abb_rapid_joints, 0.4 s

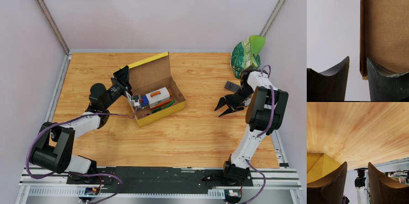R joints -15 115 83 -74 -19 49, 298 -297 64, -18 38 -91, -91 -41 1, 38. L joints -18 82 33 51 23 95, 404 142 251, 76 -65 5, 10 5 -99, 29. Camera -162 10 956, 50 2 -87, 1 -100 -1
T_ROB_R: MoveAbsJ [-14.5,114.6,83.1,-74.1,-19.4,49.0], vmax, fine, tool0;
T_ROB_R: g_MoveTo 38.2;
T_ROB_L: MoveAbsJ [-18.0,81.7,33.5,51.2,23.0,95.3], vmax, fine, tool0;
T_ROB_L: g_MoveTo 29.1;

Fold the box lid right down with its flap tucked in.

T_ROB_R: g_MoveTo 37.5;
T_ROB_L: MoveAbsJ [-13.2,80.0,35.9,43.6,35.8,89.5], vmax, fine, tool0;
T_ROB_L: g_MoveTo 30.0;
